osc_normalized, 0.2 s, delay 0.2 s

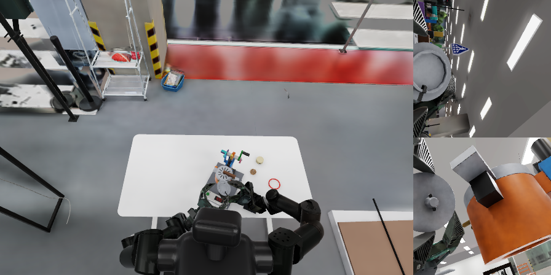R 363 -53 243, 22 87 44, -32 49 -81, 84. L 361 -66 240, 61 -67 41, -73 -68 -2, 96. Camera -109 45 1399, 56 -1 -83, 2 -100 2

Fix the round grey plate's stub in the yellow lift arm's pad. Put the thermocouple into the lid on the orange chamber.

[0.000, 0.000, 0.000, 0.000, 0.000, 0.000, 0.12, 0.001, 0.004, -0.004, 0.002, -0.002, 0.008, -1.00]
